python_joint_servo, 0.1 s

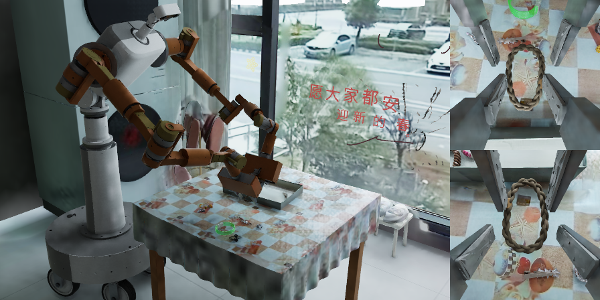R joints 8 56 15 -78 69 45 -17, 512 -85 68, 14 51 -85, 96 -27 0, 60. L joints -14 90 -33 -44 -72 67 59, 522 -50 77, -15 -51 -84, -96 27 0, 34. Camera 999 -1677 881, -32 88 -34, 94 34 0
right.servo_j([0.145, 0.983, 0.262, -1.367, 1.205, 0.793, -0.292])
right.gripper.move(0.060)
left.servo_j([-0.249, 1.571, -0.575, -0.766, -1.260, 1.177, 1.027])
left.gripper.move(0.034)

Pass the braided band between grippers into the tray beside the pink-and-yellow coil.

right.gripper.move(0.054)
left.servo_j([-0.247, 1.572, -0.573, -0.765, -1.259, 1.177, 1.024])
left.gripper.move(0.031)
